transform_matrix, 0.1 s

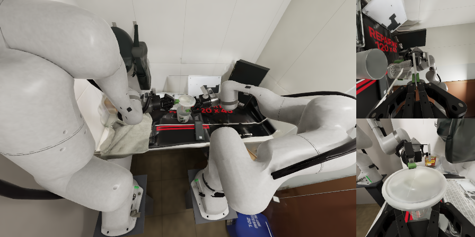R 450 -150 165, -8 97 -21, 100 8 0, 65. L 444 -90 228, 18 -98 -3, 1 -3 100, 6. Camera -102 -7 719, 63 -11 -77, -11 -99 5
right matrix: -0.020 0.997 -0.080 0.450 0.212 0.082 0.974 -0.150 0.977 0.002 -0.213 0.165; gripper: 0.065
left matrix: 0.983 0.008 0.184 0.444 0.184 -0.032 -0.982 -0.090 -0.002 0.999 -0.033 0.228; gripper: 0.006

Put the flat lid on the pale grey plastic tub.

right gripper: 0.025
left matrix: 0.971 0.017 0.240 0.433 0.241 -0.050 -0.969 -0.063 -0.005 0.999 -0.052 0.234; gripper: 0.000
